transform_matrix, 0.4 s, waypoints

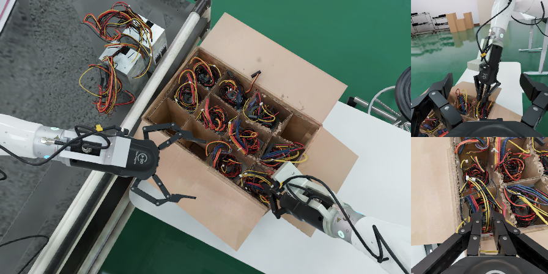R 480 -72 76, 24 58 -78, 93 -38 0, 11. L 403 58 317, 23 -97 -10, -96 -21 -16, 99. Camera 249 -9 1070, 27 11 -96, 38 -92 0
right matrix: 0.290 0.927 0.238 0.480 0.724 -0.375 0.579 -0.072 0.626 0.004 -0.779 0.076; gripper: 0.011
left matrix: -0.134 -0.964 0.231 0.403 -0.129 -0.214 -0.968 0.058 0.982 -0.160 -0.096 0.317; gripper: 0.099

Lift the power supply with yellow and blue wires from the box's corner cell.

right matrix: 0.290 0.924 0.249 0.483 0.707 -0.382 0.595 -0.075 0.645 0.004 -0.764 0.215; gripper: 0.000
left matrix: -0.134 -0.976 0.171 0.407 -0.302 -0.124 -0.945 0.062 0.944 -0.179 -0.278 0.307
